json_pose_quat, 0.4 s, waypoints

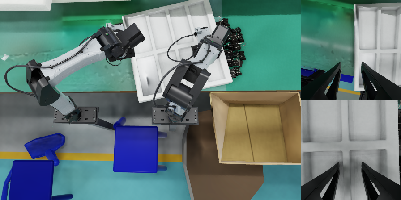R 293 -347 38, 40 9 -91, 21 -98 0, 52. L 245 -12 161, 37 9 -93, 22 -98 -1, 48. Camera -140 -198 1041, 20 8 -98, 2 -100 -7
{"right": {"position": [0.293, -0.347, 0.038], "rotation": [0.022, -0.972, -0.104, -0.210], "gripper": 0.052}, "left": {"position": [0.245, -0.012, 0.161], "rotation": [0.026, -0.976, -0.107, -0.190], "gripper": 0.048}}

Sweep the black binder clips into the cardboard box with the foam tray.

{"right": {"position": [0.293, -0.343, 0.029], "rotation": [0.027, -0.972, -0.106, -0.208], "gripper": 0.050}, "left": {"gripper": 0.050}}
